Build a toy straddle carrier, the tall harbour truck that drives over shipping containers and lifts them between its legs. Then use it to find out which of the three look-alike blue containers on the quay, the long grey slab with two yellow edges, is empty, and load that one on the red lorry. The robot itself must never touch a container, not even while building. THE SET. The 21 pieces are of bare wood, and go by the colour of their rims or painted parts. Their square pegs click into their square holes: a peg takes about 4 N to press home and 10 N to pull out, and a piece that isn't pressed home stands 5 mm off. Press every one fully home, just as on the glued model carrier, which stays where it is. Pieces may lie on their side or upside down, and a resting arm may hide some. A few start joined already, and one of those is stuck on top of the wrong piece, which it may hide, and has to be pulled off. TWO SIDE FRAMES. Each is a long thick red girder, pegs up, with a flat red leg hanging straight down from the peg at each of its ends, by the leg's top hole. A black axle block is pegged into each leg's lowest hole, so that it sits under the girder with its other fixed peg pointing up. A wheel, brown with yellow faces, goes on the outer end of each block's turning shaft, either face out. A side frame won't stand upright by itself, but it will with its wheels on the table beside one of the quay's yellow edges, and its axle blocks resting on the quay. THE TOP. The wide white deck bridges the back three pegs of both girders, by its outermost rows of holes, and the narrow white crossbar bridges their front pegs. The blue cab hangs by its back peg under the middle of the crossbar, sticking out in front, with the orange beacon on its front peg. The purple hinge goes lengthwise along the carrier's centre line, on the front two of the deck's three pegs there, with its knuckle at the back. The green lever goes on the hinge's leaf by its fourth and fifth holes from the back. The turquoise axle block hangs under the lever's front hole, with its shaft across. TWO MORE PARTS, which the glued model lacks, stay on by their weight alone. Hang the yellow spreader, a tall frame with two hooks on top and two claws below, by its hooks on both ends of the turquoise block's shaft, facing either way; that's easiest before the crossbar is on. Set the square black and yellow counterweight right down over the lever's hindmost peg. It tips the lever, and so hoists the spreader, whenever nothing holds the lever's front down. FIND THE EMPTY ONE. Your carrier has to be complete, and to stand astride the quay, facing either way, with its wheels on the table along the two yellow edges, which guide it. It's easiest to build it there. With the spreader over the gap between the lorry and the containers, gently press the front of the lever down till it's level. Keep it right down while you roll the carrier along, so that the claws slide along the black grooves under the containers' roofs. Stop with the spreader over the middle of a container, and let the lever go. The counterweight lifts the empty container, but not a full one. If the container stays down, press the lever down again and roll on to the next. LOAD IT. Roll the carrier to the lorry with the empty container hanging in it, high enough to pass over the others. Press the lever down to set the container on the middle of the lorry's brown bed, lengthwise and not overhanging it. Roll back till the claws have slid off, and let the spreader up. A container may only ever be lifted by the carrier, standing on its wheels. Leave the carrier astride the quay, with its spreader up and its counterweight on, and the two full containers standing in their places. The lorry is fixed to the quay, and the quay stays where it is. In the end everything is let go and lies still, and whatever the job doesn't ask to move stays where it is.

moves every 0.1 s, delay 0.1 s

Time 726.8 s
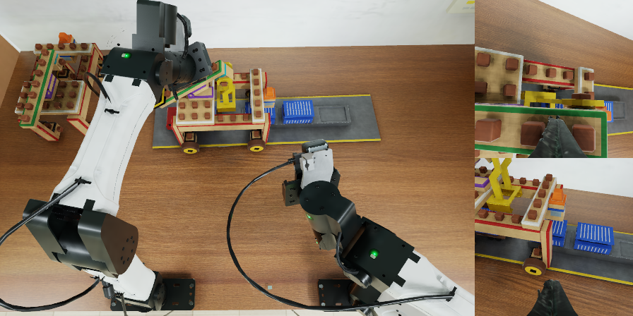C569 R528639306481542589598500521000 L482630355538572557587450505000

L487474480
L483486461
L480485448
L481487443500501500530
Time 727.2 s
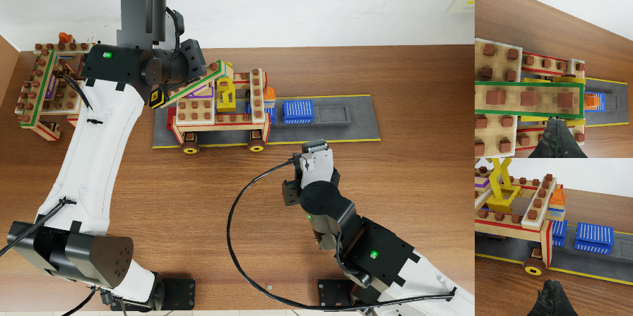C569 R528639306481542589598500521000 L479622345539572558586450504000

L482493445499501501530
L484499451498500501518
L486503455
L487503461
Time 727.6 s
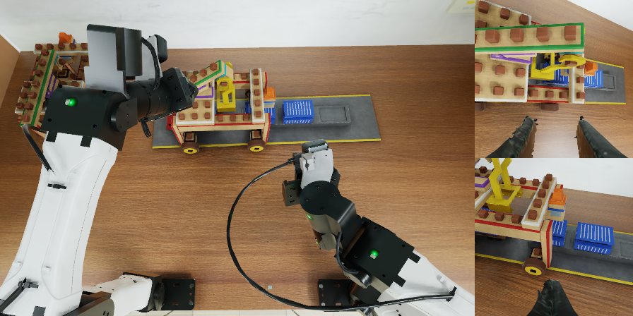C569 R528639306481542589598500521000 L475618329539571558586450504029

L488503465
L489503471
L490504476
L492505486
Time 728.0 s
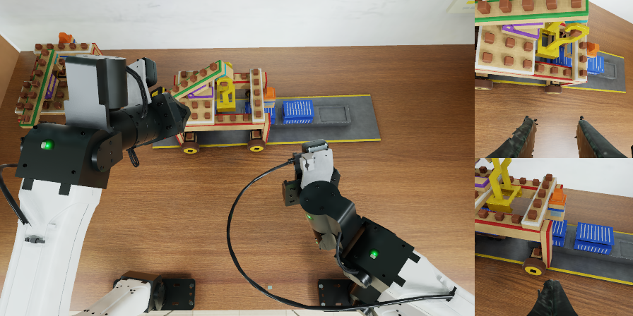C569 R528639306481542589598500521000 L472617317539571558586449503029

L494507493
L496508498
L496508499
L496507499
